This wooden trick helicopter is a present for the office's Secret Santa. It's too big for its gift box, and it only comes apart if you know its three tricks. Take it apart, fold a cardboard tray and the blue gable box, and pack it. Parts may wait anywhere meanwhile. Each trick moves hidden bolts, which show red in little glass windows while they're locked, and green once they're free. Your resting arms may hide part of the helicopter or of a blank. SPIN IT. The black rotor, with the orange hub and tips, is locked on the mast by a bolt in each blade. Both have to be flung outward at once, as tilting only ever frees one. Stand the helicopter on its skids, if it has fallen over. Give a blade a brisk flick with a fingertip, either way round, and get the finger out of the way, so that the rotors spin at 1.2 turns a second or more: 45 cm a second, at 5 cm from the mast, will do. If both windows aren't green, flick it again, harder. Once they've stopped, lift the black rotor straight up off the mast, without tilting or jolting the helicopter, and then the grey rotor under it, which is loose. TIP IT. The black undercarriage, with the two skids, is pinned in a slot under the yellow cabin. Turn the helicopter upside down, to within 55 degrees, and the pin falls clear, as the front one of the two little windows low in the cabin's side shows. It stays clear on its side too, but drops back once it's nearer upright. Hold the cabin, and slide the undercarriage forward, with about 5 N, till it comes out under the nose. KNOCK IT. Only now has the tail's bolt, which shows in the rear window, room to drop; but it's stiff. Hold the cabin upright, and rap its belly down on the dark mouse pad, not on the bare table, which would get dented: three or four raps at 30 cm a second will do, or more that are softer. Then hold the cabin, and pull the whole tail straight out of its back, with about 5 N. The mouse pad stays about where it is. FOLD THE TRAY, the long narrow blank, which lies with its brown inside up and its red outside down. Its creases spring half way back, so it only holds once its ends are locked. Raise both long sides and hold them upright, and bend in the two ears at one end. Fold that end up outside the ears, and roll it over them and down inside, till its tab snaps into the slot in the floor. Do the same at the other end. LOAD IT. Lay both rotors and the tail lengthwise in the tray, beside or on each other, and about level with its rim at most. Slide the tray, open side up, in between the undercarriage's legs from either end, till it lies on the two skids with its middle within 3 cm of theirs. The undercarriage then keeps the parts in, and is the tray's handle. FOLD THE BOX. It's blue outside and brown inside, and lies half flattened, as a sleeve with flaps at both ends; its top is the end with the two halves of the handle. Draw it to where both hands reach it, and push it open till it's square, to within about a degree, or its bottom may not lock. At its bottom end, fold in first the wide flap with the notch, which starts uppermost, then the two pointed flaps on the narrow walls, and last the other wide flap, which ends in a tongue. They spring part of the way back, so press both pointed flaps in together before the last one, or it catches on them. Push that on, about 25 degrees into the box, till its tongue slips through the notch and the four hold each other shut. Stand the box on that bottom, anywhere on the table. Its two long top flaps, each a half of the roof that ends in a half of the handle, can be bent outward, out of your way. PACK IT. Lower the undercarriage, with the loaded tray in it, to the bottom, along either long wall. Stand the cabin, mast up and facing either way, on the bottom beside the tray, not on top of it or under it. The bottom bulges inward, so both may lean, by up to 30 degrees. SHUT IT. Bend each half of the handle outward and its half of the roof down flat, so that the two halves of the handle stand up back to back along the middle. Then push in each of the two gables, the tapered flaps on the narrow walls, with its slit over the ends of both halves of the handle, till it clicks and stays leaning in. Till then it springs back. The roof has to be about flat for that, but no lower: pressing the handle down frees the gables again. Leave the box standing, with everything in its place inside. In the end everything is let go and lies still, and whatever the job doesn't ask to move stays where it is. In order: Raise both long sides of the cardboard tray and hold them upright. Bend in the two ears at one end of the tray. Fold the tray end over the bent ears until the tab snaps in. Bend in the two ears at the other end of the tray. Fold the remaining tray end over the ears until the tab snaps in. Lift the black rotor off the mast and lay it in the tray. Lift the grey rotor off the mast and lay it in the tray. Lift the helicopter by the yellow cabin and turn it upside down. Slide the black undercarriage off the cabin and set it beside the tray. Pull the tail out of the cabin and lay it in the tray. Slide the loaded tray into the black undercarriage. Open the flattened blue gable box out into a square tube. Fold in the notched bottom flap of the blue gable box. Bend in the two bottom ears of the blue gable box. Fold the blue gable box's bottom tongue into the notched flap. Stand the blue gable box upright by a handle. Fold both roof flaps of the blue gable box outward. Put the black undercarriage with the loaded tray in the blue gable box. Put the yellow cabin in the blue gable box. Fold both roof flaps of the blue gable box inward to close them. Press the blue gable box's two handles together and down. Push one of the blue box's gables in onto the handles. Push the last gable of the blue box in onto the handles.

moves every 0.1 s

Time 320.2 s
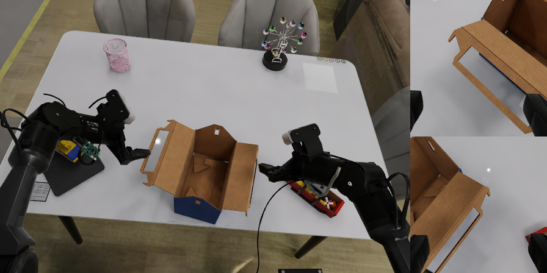C559 R558651327472582550593511534084 L467652341558574534549501413089

R558529506482545495500 L426524534495482508500
R560534504486546494500 L423523528495482508500
R562538503488547493500 L422522523495482508500
R563546500492547492500 L420522515495483507500
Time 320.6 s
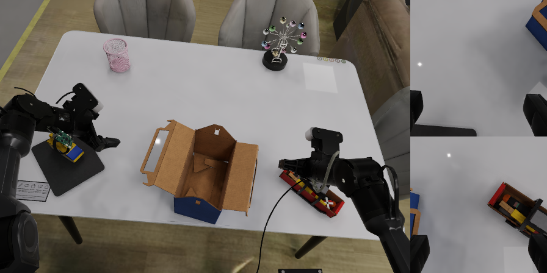C559 R576661326499590543598509482084 L443661350546580538565498424089

R564549499495546491500 L419522511494484507500
R558545500499540491500 L420522505495484507500
R552539500501534491500 L422521500495485508500
R539529501502524492500 L432517496496487508500
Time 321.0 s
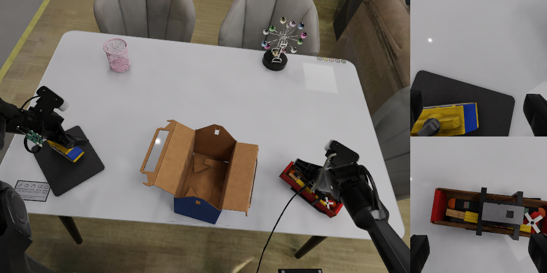C559 R592674324522591536580504440084 L419671352535585538578496438089

R530521501502517492500 L442513494497489507500
R520512501500508493500 L457507495499492506500
R515506500499503494500 L468502497500494506500
R511503500498499494500 L480497499501497506500
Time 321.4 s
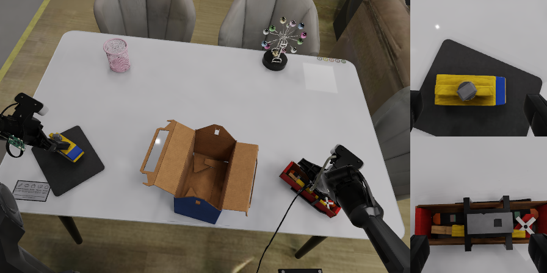C559 R596678324528589535572505431084 L407676351531587538584494445089

R510503499498499494500 L488493500501499506500
R510503499497498494500 L492492501502500505500
R510503498497498494500 L493492501502500505500
R510503498497498494500 L494492501502500505500
